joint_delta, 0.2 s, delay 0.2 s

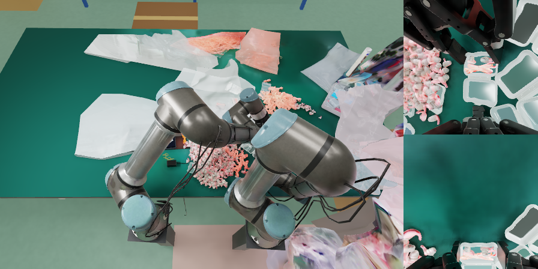R joints 54 -83 159 -189 -81 -21, 379 -311 14, 41 -10 -91, 23 97 0, 54. L joints 39 -46 93 -157 -120 -44, 462 -324 18, -20 -56 -81, 15 80 -59, 0. Camera -154 31 1078, 49 1 -87, 5 -100 2

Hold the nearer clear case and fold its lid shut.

R500500500500500500490 L496478514503495493501
